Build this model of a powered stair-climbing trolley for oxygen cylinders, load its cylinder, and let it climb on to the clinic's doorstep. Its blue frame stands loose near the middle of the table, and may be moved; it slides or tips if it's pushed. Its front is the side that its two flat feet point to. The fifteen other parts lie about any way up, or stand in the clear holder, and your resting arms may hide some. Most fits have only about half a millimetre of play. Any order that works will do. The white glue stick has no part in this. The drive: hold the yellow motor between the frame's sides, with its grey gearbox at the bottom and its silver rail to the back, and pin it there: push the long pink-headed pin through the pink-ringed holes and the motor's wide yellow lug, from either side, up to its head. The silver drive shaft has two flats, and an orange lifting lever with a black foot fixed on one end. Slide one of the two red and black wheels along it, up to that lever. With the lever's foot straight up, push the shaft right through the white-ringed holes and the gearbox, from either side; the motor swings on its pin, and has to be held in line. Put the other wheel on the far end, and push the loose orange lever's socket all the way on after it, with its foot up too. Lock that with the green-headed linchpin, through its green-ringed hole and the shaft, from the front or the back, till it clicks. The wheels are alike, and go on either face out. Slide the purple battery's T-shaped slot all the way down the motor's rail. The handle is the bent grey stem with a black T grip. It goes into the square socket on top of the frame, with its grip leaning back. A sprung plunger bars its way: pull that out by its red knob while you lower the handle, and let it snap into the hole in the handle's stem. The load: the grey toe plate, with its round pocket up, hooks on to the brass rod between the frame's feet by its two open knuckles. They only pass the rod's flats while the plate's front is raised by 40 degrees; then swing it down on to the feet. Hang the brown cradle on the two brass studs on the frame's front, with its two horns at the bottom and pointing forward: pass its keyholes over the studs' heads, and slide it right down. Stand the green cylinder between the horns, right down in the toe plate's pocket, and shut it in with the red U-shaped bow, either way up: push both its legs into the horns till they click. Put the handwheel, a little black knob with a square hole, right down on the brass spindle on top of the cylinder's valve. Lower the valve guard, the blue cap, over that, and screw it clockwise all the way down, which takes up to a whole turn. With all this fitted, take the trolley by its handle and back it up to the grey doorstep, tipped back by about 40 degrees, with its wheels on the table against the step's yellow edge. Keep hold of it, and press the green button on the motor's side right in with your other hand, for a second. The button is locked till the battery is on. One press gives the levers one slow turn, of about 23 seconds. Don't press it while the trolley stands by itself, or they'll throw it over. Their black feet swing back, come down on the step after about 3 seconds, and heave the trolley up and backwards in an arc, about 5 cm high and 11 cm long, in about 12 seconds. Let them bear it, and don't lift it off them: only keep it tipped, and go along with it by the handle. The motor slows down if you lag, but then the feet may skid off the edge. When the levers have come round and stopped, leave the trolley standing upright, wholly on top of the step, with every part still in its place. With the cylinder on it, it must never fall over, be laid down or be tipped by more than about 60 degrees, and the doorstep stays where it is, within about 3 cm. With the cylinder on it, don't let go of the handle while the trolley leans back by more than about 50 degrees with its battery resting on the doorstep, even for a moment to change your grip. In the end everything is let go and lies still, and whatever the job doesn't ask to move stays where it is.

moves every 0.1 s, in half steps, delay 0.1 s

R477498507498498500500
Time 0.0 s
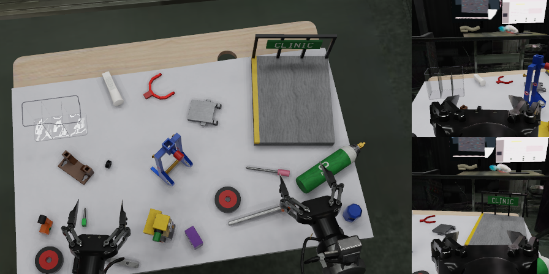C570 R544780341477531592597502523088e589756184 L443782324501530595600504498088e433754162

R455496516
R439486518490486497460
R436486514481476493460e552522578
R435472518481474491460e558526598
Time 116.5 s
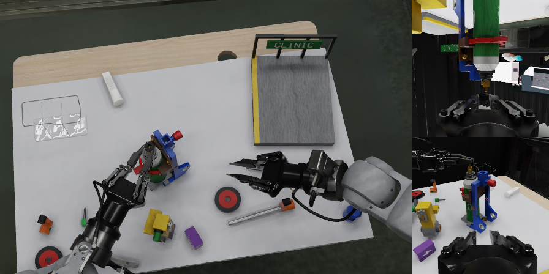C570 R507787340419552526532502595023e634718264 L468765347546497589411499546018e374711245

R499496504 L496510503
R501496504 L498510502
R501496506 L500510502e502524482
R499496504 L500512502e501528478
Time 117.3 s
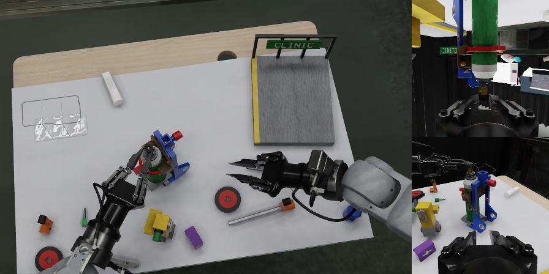C570 R507787340419552526532502595023e634718264 L468768348546497589411499546018e374716240

R501496506
R499496504
R501496504
R501496506
R499496504
R501496504
R501496506
R499496504
R501496504
R501496506
R499496504
R501496504
R501496506
R499496504
R501496504
R501496506
R499496504
R501496504
R501496506
R499496504
R501496504
R501496506 L500500500502500500514
R499496504 L500500500502500500509
R501496504 L500500502500500500507
R501496506
R499496504
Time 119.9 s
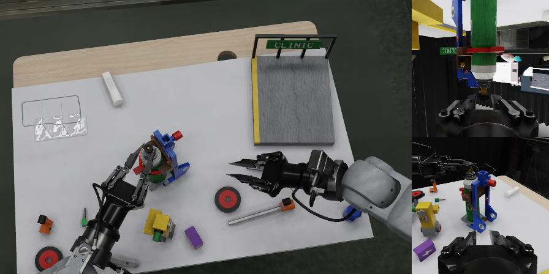C570 R507787340419552526532502595023e634717263 L468768347546497589411498546026e374716240

R501496504
R529498498 L490498481498500498500
R558500488 L479500459
R554502491 L483504461
R550502490500500500526 L489508478489500494500e491496460
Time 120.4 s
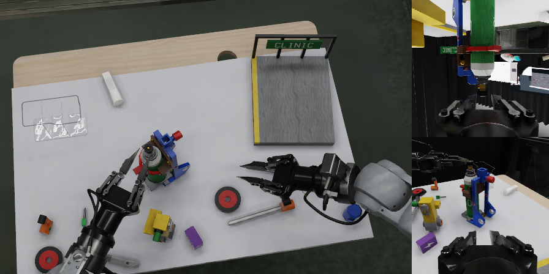C570 R515787338419553527532502595023e637713259 L464768343546497589411499546026e372714236

R558502486500500500526 L490504487481500489500e491492459
R577508486501502496518 L483500490480500487500
R550506490500500498505 L493498491487502490500
R550506490501500496500 L492498497487500490500
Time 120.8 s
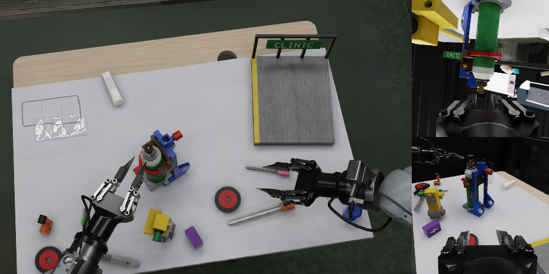C570 R526788335419553526532502595049e640706254 L462769341547505588412511546026e371711230

R562506486 L490502497481500487500
R575508484499502494500 L486498496481502487500e494486469
R552508491 L490496499489502492500e496496471
R550504490501500494500 L488500500489500492500
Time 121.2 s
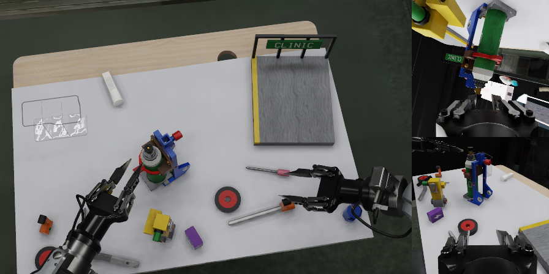C570 R538790332421556526532502595049e642699250 L460770341548512587414523545026e370708226

R562506486501498494500 L490506497481500489500
R577510486499500492500 L486502498480500487500
R554508491 L492494501489500490500
R552508491501500494500 L490498503489500492500
